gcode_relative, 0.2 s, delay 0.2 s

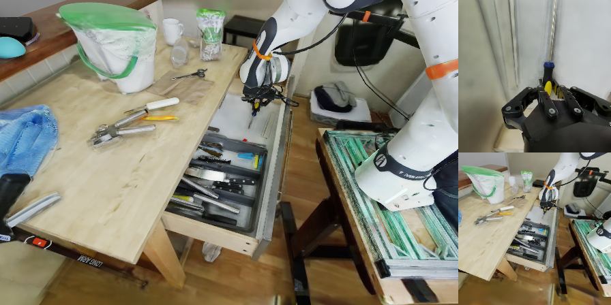R 331 -487 -173, -4 -9 -100, 96 -28 -2, 28. Camera 502 361 463, -5 -65 -76, -100 -1 7

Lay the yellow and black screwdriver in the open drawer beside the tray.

G91 G1 X0.0 Y-0.2 Z0.5 A0.0 B0.0 C0.0 S0.0
